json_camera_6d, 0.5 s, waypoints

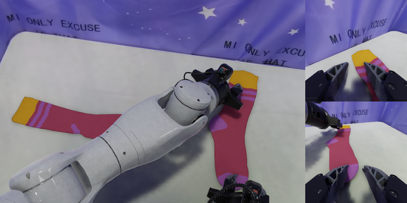R 212 192 785, 31 -35 88, 92 35 -18, 41. L 210 -55 917, 56 -28 78, 73 60 -32, 42. Camera 798, 0 -47 -88
{"right": {"position": [0.212, 0.192, 0.785], "rotation": [0.246, -0.869, -0.430, 0.919, 0.350, -0.181], "gripper": 0.041}, "left": {"position": [0.210, -0.055, 0.917], "rotation": [0.380, -0.750, -0.541, 0.734, 0.601, -0.317], "gripper": 0.042}}

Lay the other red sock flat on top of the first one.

{"right": {"position": [0.214, 0.191, 0.787], "rotation": [0.250, -0.866, -0.433, 0.916, 0.356, -0.184], "gripper": 0.000}, "left": {"position": [0.212, -0.056, 0.919], "rotation": [0.378, -0.752, -0.541, 0.734, 0.599, -0.320], "gripper": 0.000}}
